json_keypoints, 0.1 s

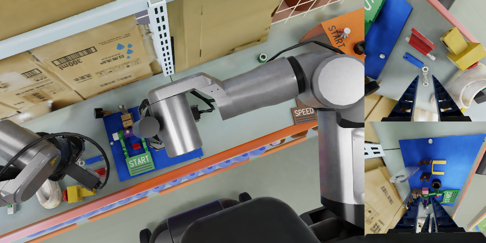R 358 59 85, 20 23 -95, -98 4 -20, 28. L 350 280 29, 0 1 -100, -60 80 1, 33. Camera 205 11 846, 18 -6 -98, -33 -94 0
{"right": {"points": [333.8, 32.1, 199.5, 381.7, 58.3, 89.9, 334.3, 60.2, 80.4]}, "left": {"points": [350.2, 279.4, 149.4, 333.9, 301.6, 29.7, 365.4, 259.4, 29.2]}}

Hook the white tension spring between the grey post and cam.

{"right": {"points": [333.9, 32.1, 199.3, 381.4, 58.4, 89.7, 334.6, 60.2, 80.3]}, "left": {"points": [350.3, 279.8, 143.3, 333.6, 301.8, 23.6, 365.4, 259.4, 23.1]}}
